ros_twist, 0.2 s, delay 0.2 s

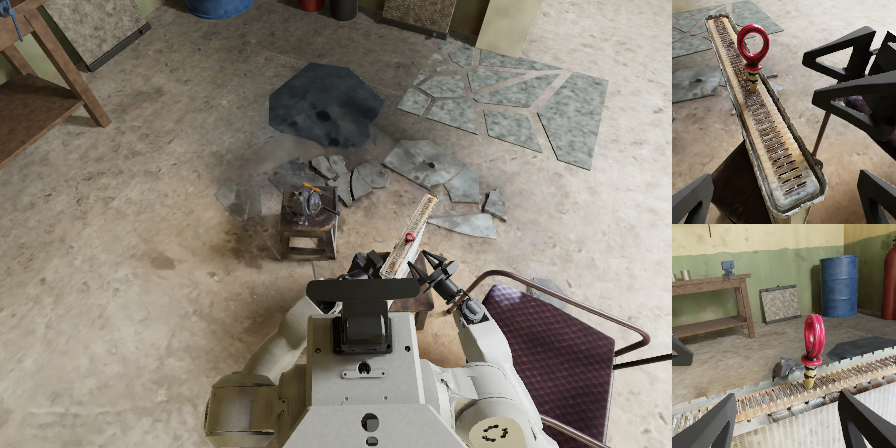R 437 -214 414, 79 61 11, 62 -78 -11, 62. L 403 -101 421, 50 -76 -42, -83 -55 0, 89. Camera -85 43 1460, 53 -1 -85, -3 -100 -1

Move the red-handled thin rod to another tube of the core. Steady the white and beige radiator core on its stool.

right_twist: {linear: {x: 0.003, y: -0.006, z: 0.017}, angular: {x: 0.19, y: -0.17, z: 0.17}}
right_gripper: {position: 0.063}
left_twist: {linear: {x: 0.000, y: 0.000, z: 0.000}, angular: {x: 0.00, y: 0.00, z: 0.00}}
left_gripper: {position: 0.089}
